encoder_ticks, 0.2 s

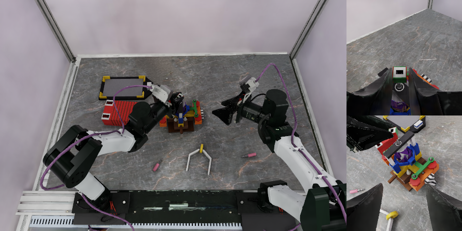R joints 8 62 34 12 -45 6, 293 -137 217, 57 80 -17, 75 -60 -28, 59. L joints -39 91 36 57 2 0, 355 12 198, 76 -65 5, -65 -76 0, 20. Camera -172 6 956, 50 3 -86, 1 -100 -3
2144,2754,2440,2190,1534,2119,59,1605,3086,2460,2702,2068,2047,20

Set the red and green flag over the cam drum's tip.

2144,2754,2440,2190,1534,2119,60,1612,3110,2453,2718,2070,2048,6
